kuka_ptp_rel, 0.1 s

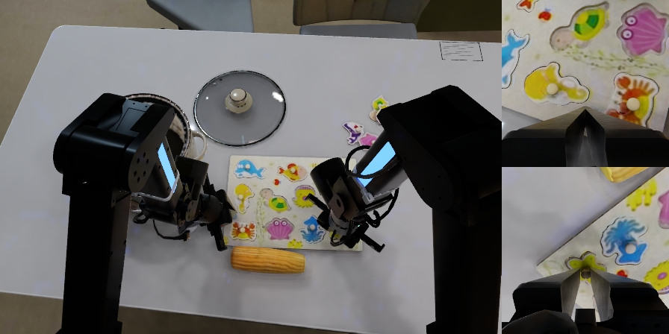R joints 25 124 44 -2 10 64, 266 -143 24, 10 -7 -99, 67 75 2, 12. L joints -17 135 44 26 24 -124, 315 84 20, 22 -46 -86, -96 -25 -12, 0. Camera -1 0 850, 46 5 -89, -1 -100 -6

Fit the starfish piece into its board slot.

R: PTP_REL {A1 0.12, A2 -0.24, A3 0.07, A4 -0.28, A5 0.01, A6 0.11}
R: GRIP(23.3)
L: PTP_REL {A1 -0.04, A2 0.11, A3 -0.06, A4 0.15, A5 -0.01, A6 -0.04}
